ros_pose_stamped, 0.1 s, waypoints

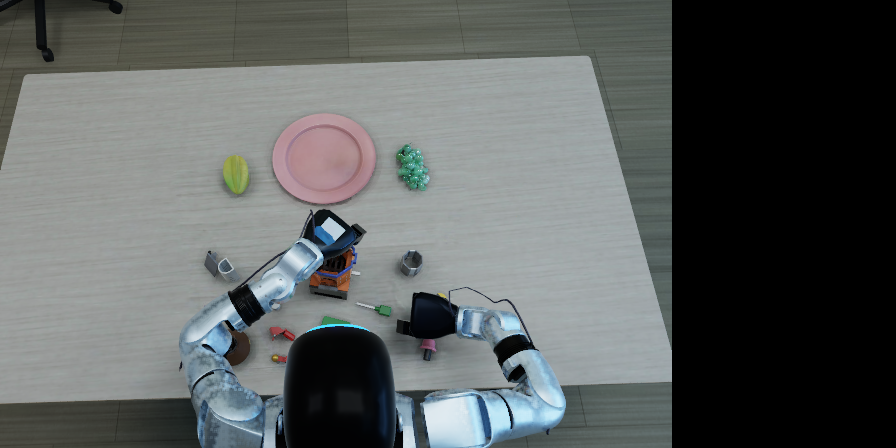R 195 -168 37, -13 -2 -99, -8 100 -1, 21, tips -51 68 119, -49 96 126, -62 41 42. L 311 5 147, 0 2 -100, 55 -84 -2, 84, tips 12 36 133, 15 133 131, 45 43 58. Camera -10 0 1082, 38 0 -92, -4 -100 -1
right_pose: {position: {x: 0.1946, y: -0.1684, z: 0.0370}, orientation: {x: 0.041, y: -0.997, z: 0.007, w: 0.068}}
right_gripper: {position: 0.0214}
right_thumb: {thumb_x: -0.0514, thumb_y: 0.0683, thumb_z: 0.1186}
right_index: {index_x: -0.0490, index_y: 0.0955, index_z: 0.1259}
right_middle: {middle_x: -0.0622, middle_y: 0.0408, middle_z: 0.0418}
left_pose: {position: {x: 0.3112, y: 0.0047, z: 0.1465}, orientation: {x: -0.959, y: -0.285, z: 0.000, w: 0.008}}
left_gripper: {position: 0.0836}
left_thumb: {thumb_x: 0.0122, thumb_y: 0.0360, thumb_z: 0.1333}
left_index: {index_x: 0.0146, index_y: 0.1326, index_z: 0.1308}
left_middle: {middle_x: 0.0454, middle_y: 0.0429, middle_z: 0.0582}

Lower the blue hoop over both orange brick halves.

right_pose: {position: {x: 0.1942, y: -0.1684, z: 0.0369}, orientation: {x: 0.041, y: -0.997, z: 0.007, w: 0.068}}
right_gripper: {position: 0.0282}
right_index: {index_x: -0.0485, index_y: 0.0942, index_z: 0.1256}
left_pose: {position: {x: 0.3094, y: 0.0042, z: 0.1449}, orientation: {x: -0.959, y: -0.282, z: 0.000, w: 0.013}}
left_gripper: {position: 0.0407}
left_index: {index_x: 0.0147, index_y: 0.1329, index_z: 0.1308}
